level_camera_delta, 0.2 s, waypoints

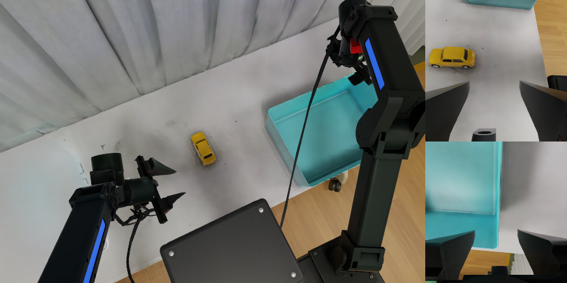R 385 704 434, 32 95 5, -42 9 90, 61. L -88 699 113, 70 67 25, 42 -10 -90, 59. Camera 844, 0 95 31, 100 0 0

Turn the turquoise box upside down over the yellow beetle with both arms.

R505500499500502498499 L500500500500500500501
